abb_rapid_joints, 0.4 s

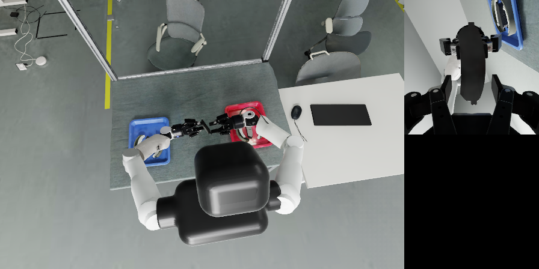R joints -47 -28 67 -68 -65 4 58, 400 -33 228, -8 99 -12, -35 -14 -93, 57. L joints -53 18 -92 -54 -91 25 56, 428 10 211, 8 -99 9, 28 11 95, 36. Camera -34 47 1260, 36 -2 -93, -11 -99 -2
T_ROB_R: MoveAbsJ [-47.0,-27.8,67.0,-68.2,-65.4,3.7,57.9], vmax, fine, tool0;
T_ROB_R: g_MoveTo 57.2;
T_ROB_L: MoveAbsJ [-53.5,18.2,-92.5,-54.3,-91.5,25.0,55.6], vmax, fine, tool0;
T_ROB_L: g_MoveTo 36.2;

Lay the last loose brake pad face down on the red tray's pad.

T_ROB_R: MoveAbsJ [-47.0,-26.3,67.3,-68.3,-65.0,3.9,56.5], vmax, fine, tool0;
T_ROB_R: g_MoveTo 58.3;
T_ROB_L: g_MoveTo 0.0;
